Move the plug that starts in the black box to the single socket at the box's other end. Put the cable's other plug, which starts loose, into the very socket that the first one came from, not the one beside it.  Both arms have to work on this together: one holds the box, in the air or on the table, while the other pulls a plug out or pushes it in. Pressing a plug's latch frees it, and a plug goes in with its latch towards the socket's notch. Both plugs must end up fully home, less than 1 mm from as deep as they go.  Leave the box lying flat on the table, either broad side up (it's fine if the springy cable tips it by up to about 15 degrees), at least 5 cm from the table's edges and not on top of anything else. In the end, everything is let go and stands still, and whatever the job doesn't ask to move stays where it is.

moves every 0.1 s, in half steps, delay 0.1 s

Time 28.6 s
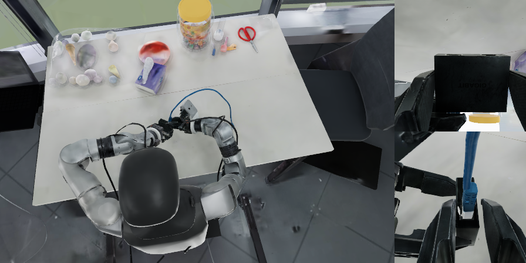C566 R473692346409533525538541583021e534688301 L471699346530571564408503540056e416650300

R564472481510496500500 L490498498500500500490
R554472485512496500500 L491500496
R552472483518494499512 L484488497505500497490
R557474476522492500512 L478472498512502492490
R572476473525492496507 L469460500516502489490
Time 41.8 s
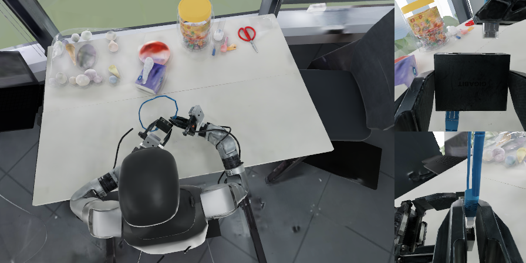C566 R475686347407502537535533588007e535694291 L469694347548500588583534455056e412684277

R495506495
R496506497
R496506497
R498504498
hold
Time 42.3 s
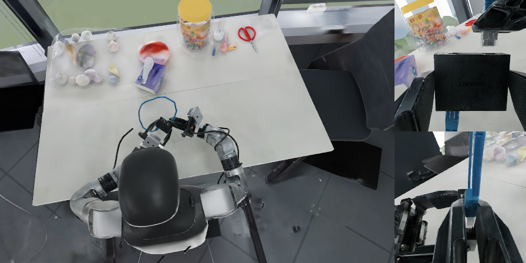C566 R474687346407502537535532588007e534694290 L469694347548500588583534455056e412684277

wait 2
R498502500
R498502498
R498504500
hold
R498502500
R498504500
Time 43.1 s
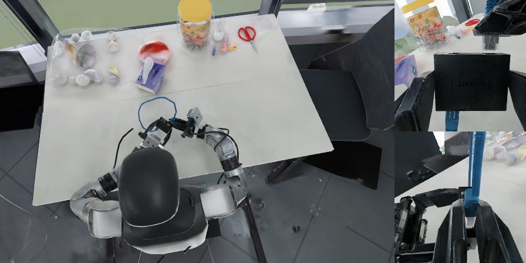C566 R473688346407502537535532588007e534695290 L469694347548500588583534455056e412684277

R498504500
R498504500
R496504499
R496506499
R496508499
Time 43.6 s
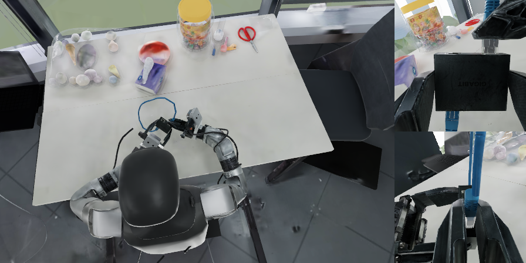C566 R473688346407502537535532588007e534695290 L469694347548500588583534455056e412684277

R496510499
R494512497
R494514497
R492514497
R492514499
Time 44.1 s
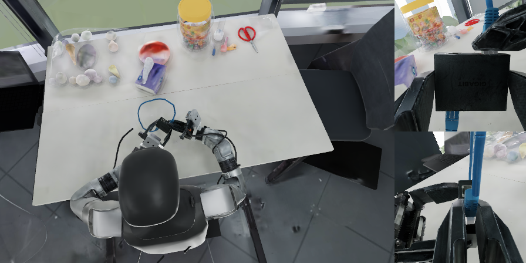C566 R472690345407502537536532588007e533695289 L469694347548500588583534455056e412684277

R494510497
R496510497
R496508497 L502496498
R496508497 L502496498
R496508497 L502496498
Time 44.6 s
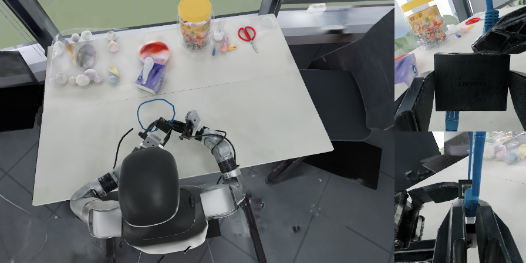C566 R472691346407501537536531588007e533696289 L469694348547500588583534455056e412684277

R496508497 L502496498
R496506497 L502496498
R499506496 L502494498
R498504498 L502494498
R498504498 L502494498
R498504498 L502494498
L502492500
L502494500
R500502500498500500515 L502494500
R500502500498500500515 L504494501
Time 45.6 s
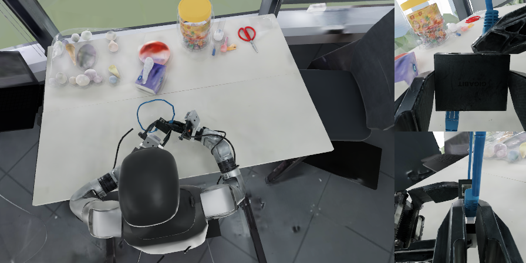C566 R471691345407501537536531588008e533696289 L469695347547501588583534455056e412684277

R500502500500500500511 L502496500
L500496502
hold
hold
hold
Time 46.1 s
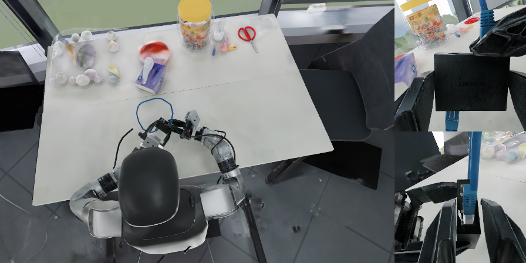C566 R471691346407501537536531588020e533696288 L469694347548501588583534455056e412684277

R516500493
R528498489
R554496482500500500507 L500502502498500502490
R574490485502504500506 L495512505491498506490
R567484492506504501500 L496522501486498508490
R568480494508504503511 L496534501477500512490
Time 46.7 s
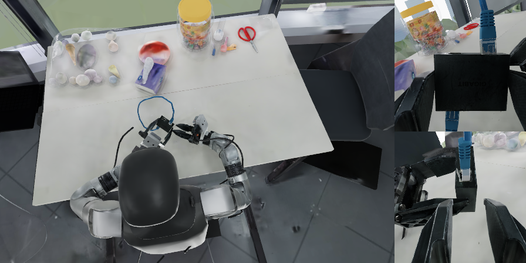C566 R480694341407505536535535587025e538695284 L470691348549498587583533454056e412684278

R574480495509504506511 L496546501470500517490
R588486496509504504507 L498550502466500520490
R577484500509504504505 L498556500458500521490
R565484502511506504500 L498562500453502524490
R540482505509506504500 L496566499449502525490
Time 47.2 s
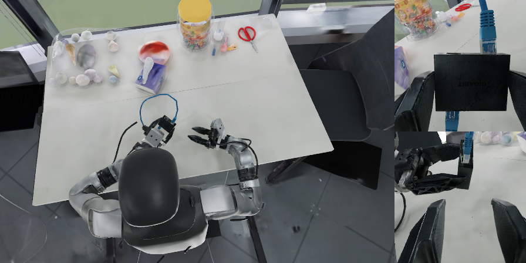C566 R495695337406504535534536587039e544691278 L472695349550520584578531446056e413680283

R523482508510506502500 L496566499448502527490
R512482510510504500500 L496566497447502525490
R510484510508504499500 L492568497447500525490
R510484510508506499500 L488570498446498527490
R510484512508506499500 L489566496446500527490
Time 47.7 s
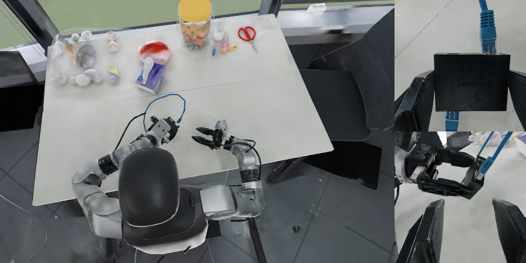C566 R497695337407503535534535587039e545691277 L475702350548551572572525435056e416675293

R506486509508504501500 L487564496446500527490
R503492505 L483564495446498527490
R502494502 L483564495449498525490
L481566492448498527490
L481564494448498527490
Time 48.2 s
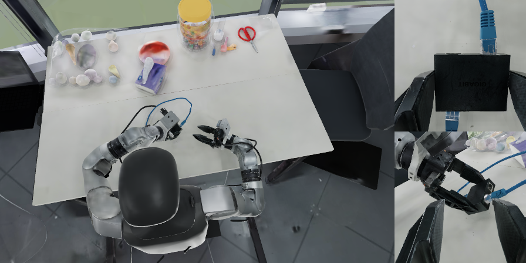C566 R498693339407502537536532588039e545691277 L477709352540576551566514427056e425669302

L481560494448498527490
L473548493462494519490
L465544493472492517490
L467540494479494514490
L474538497481496515490
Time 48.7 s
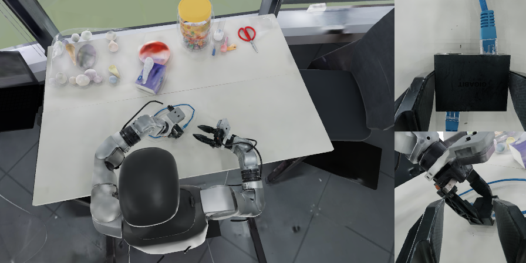C566 R498693339407501537536532588039e545691277 L478716352533589533564505424056e435664307

L474534497483496513490
L474530499484494511490
L472530499486494512490
L474528499488494510490
L472524499490494510490
